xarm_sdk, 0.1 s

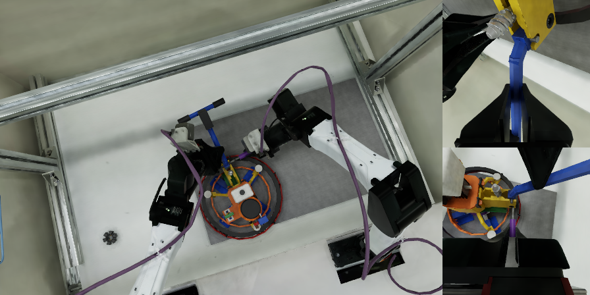R 357 -48 87, -14 84 -53, 97 21 8, 13. L 381 37 148, 65 -59 -47, 26 76 -60, 14. Camera 233 70 956, 18 -5 -98, -28 -96 0
right.set_servo_cartesian([356.6, -48.4, 87.1, 171.2, -57.9, 109.8])
right.set_gripper_position(130)
left.set_servo_cartesian([380.9, 37.5, 148.5, -128.2, 40.5, -159.2])
left.set_gripper_position(135)

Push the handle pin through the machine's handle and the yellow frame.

right.set_servo_cartesian([353.8, -48.3, 84.2, 172.0, -57.2, 108.8])
right.set_gripper_position(0)
left.set_servo_cartesian([381.1, 38.6, 141.5, -128.4, 39.3, -158.9])
left.set_gripper_position(0)
